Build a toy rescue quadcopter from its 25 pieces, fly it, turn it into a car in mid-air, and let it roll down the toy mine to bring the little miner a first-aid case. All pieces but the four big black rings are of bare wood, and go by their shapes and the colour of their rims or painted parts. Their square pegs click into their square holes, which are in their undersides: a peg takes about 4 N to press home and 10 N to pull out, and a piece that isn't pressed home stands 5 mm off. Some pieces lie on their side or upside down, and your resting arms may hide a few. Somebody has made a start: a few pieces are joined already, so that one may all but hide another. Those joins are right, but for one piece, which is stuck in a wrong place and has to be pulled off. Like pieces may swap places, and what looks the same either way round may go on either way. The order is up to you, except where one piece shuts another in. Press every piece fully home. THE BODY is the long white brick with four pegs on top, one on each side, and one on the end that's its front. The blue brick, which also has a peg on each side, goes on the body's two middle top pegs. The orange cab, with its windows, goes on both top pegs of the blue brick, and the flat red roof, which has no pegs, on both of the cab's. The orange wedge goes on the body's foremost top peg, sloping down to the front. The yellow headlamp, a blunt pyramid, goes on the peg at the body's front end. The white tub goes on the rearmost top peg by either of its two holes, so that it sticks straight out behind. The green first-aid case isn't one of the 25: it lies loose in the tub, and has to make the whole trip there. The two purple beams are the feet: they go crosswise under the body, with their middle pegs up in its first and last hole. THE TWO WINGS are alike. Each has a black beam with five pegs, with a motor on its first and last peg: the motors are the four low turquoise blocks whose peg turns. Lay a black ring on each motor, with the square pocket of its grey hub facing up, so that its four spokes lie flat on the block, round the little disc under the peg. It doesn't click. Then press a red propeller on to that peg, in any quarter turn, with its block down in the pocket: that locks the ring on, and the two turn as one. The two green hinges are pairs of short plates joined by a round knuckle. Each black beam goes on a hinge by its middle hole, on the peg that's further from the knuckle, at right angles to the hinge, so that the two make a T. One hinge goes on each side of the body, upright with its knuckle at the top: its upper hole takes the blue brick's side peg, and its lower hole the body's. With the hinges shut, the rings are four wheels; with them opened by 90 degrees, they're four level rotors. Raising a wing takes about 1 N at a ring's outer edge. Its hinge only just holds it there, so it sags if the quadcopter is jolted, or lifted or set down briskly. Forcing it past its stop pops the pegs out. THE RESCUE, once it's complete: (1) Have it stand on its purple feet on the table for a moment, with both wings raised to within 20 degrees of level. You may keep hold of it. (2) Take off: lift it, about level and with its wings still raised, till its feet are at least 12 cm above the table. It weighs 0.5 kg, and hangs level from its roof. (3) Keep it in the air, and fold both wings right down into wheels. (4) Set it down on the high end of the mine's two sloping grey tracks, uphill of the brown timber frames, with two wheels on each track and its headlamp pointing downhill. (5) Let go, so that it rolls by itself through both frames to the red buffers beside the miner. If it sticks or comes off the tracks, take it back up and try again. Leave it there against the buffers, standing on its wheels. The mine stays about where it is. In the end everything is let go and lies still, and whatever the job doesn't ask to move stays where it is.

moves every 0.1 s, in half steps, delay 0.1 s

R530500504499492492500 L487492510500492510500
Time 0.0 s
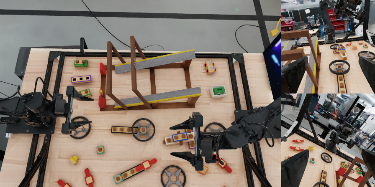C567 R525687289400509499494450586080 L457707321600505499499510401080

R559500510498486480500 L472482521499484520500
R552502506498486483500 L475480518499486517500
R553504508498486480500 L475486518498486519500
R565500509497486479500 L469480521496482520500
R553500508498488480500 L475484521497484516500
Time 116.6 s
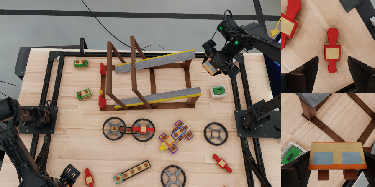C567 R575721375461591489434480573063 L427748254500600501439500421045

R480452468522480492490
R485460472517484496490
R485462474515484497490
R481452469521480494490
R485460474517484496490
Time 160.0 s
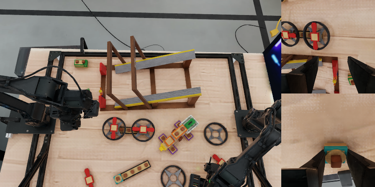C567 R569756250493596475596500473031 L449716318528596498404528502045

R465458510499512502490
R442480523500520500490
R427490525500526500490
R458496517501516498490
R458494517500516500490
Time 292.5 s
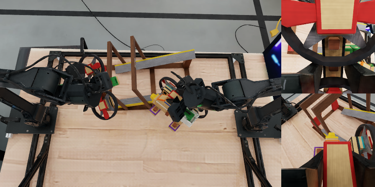C567 R527695330437569535564521574031 L470682335543573552583445509031

L540496473508486484490
L540496473507488482490
L552494468509484476490
L540496473507488482490
L542496475505488478490
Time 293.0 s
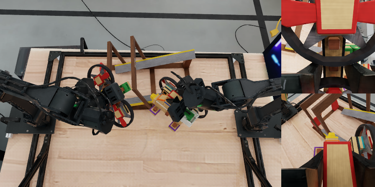C567 R527695330437569535564521574031 L481682328547562563572432514031

L552494468507488472490
L541496472506490477490
L541494472505492475490
L551494467507490469490
L540496473505492475490
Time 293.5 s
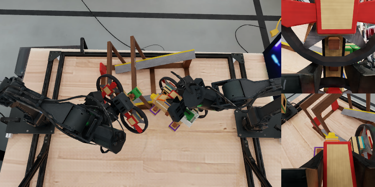C567 R527695330437569535564521574031 L493682320554546571553416514031

L540500473503494474490
L552504468504494467490
L540504473502496473490
L535518480499498479490
L544532482499498476490
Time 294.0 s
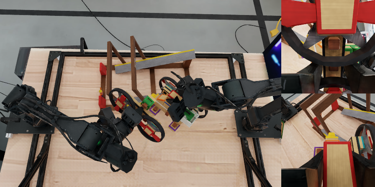C567 R527695330437569535564521574031 L503683314559533574534407514031

L537530484500498482490
L531538487499498486490
L529546490499498489490
L533554488499498489490
L521532494499500492490
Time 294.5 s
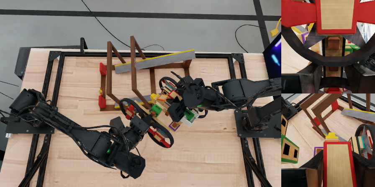C567 R527695330437569535564521574031 L512695310562525574521403515031

L515524494498500493490
L515526494499500494490
L517528496499500494490
L514524496
L511516496498500496490
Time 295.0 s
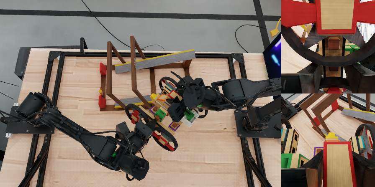C567 R527695330437569535564521574031 L515702309563522574517403515031

L508514496
L507510498
L506508499
L506508502500498497490
L506508499
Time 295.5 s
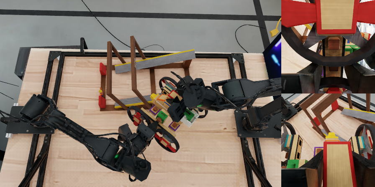C567 R527695330437569535564521574031 L517705309563522574515402516031

L506508499
L504506498500500497490
hold
hold
hold
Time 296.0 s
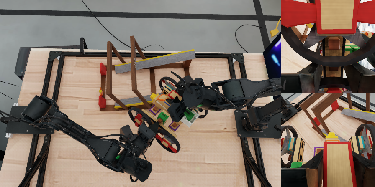C567 R527695330437569535564521574031 L518706309564521574514402516031

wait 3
L503498503
L505498507
L505500509500502500490
L505502509
L505502509
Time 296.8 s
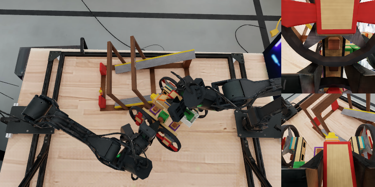C567 R527695330437569535564521574031 L519706310564521574514402516031

L505502507
L503500505
hold
hold
hold
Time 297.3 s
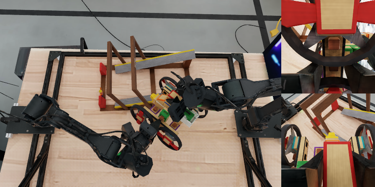C567 R527695330437569535564521574031 L519706311564521574514402516031

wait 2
L502500504500502500490
L505502507503504500490
L504502508
L503500505
L506498505
L503500505
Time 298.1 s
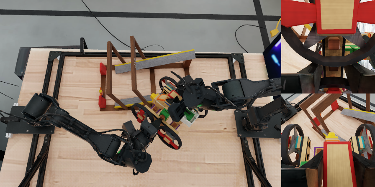C567 R527695330437569535564521574031 L520707313565520573514402514031

hold
hold
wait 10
L503504505
L507506511
L509506515
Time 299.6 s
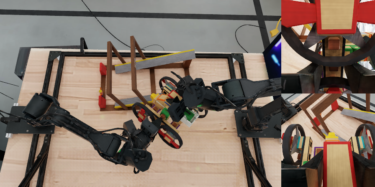C567 R527695330437569535564521574031 L521707313565520573514402515031

L509506518
L507504511
L505504512
R497498497 L505508512
R497496497 L506506515
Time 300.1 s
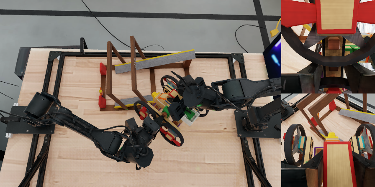C567 R528695332438570537565519574031 L522708316566520573514402515031

R497498497 L504502511
R497496495 L503504513
R497496495 L504506514
R497496495 L506506515
R496496492 L504504514
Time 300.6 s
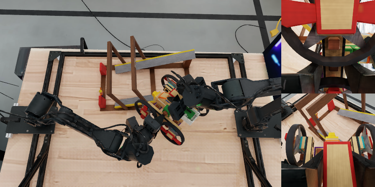C567 R529695332439570538566517573031 L523708317566520572514402514031

R495496493 L504504511
R495496491 L502504510
R495496491 L502502510
R495494491497496503490 L502504510
R495494491497496503490 L502500510
R495496491 L500502510
R494496492 L501502508
R495494491 L502502510
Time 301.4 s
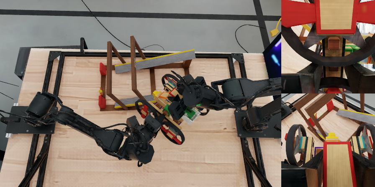C567 R529696333440570539566517573031 L523709317566520572514402514031

R495496493 L501502508
R495496491 L502500510
R495494491 L502500507
R495494491496498505490 L499498502
R494492492 L495496496
R495494491 L495496493
R496494492 L498498496
R497496495 L498498499
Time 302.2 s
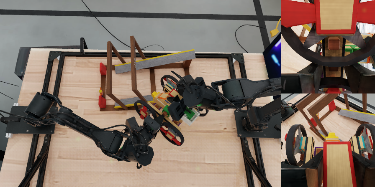C567 R528695332438569537565519573031 L523708316566520573514402514031

R497496495 L497496497
R497498495 L498496493
L497496495
L496494492
L498496496
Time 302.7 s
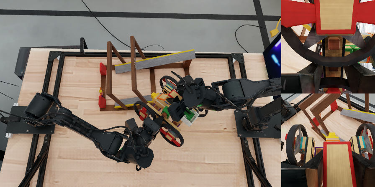C567 R527695331437569535564521574031 L522708315565520573514402514031

hold
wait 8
L498500499
L501502498
L500502500500500500514
L500500500500500500505
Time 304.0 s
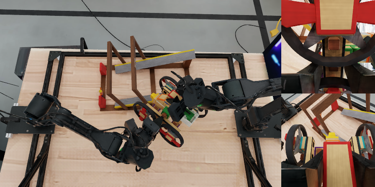C567 R527695330437569535564521574031 L522707314565520573514402514032

hold
hold
L501504498
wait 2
L487500487
L475496474
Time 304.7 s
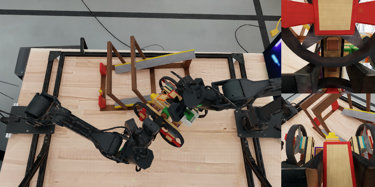C567 R527695330437569535564521574031 L522707314565520573514402514036

L460494457502502504500
L454492449501504506500
L470494467
L480506481510510510464
L482514485517516520464
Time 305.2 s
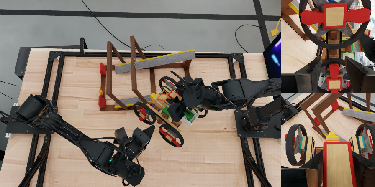C567 R527695330437569535564521574031 L513706305567521572518402512023

L478520479522522526477
L478518479521522525500
L478520482522522523500
L477522481525524523500
L478520482525524523500
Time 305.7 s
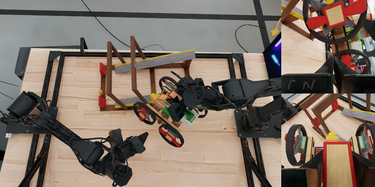C567 R527695330437569535564521574031 L508710300575524562539409488000

R502502501 L478520482525524520500
L478518482526524519500
L477522481526524519500
L477518478529524519500
L478520479529524519500
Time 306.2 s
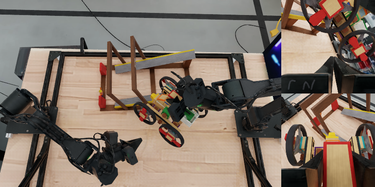C567 R527695330437569535564521574031 L502715295583525550548422460000

L478520479528524516500
L478520482528526516500
R495512472503486497490 L478520482528524513500
R489526444507474495490 L481518482527522512500
R489526447507474495490 L486512489519516508500
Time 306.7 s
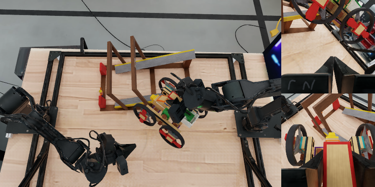C567 R527696327436569532560520578031 L497719291588526539546440435000

R488526449505476497490 L486512489521516507500
R486528444507474495490 L483514486525518508500
R488526449507476495490 L485512487521516507500
R488524449505474497490 L485514487521516507500
R487526443508472496490 L484516484523518506500
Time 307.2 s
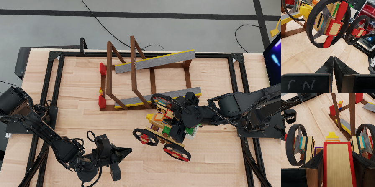C567 R524703314432570521542514590031 L494722288592525531539455420000

R491526448507476498490 L486512486522516505500
R489526447507476498490 L487510487522516502500
R487526443507472498490 L483514489524518502500
R488522449507476498490 L485512487522516502500
R490526450507476498490 L485514487523516503500
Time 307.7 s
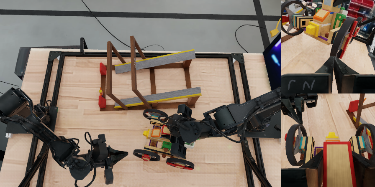C567 R522710298430571507517507598031 L489725284595523520526476406000

R488524451506476499490 L486514489522514502500
R488522451506476499490 L486514489522514502500
R493512471503486500490 L492508491512508502500
R495512478504490501490 L494508495510506500500
R495508478504488501490 L492506494511508499500
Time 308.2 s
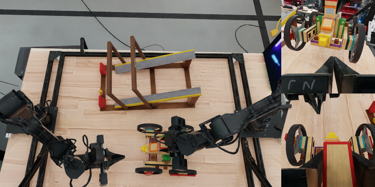C567 R520715290430571500503504600031 L487728281596522515518488402000

R495512475503488500490 L492508494513508500500
R495510481503490500490 L495506496510506500500
R496506483503492500490 L495506496507506501500
R497504487502494501490 L495504496507504501500
R499504489500494500490 L497504497504504501500
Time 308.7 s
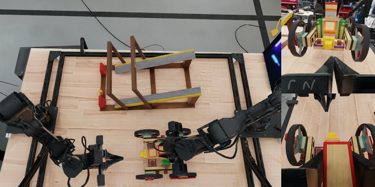C567 R519717285430571495494501600031 L485729280597521511512496401000

R498504490500496500490 L497504497504502501500
R498504490503496500490 L497504497504502501500
R496506492503496500490 L497502497504504501500
R496502492 L498504499
R498498496
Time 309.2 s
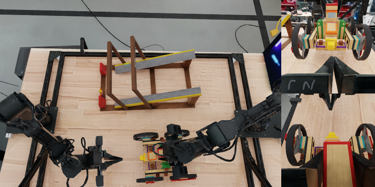C567 R518718283431572494491500600031 L485729280597521509509499400000

hold
hold
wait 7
L515516482501500498500
L530532460
L538538448
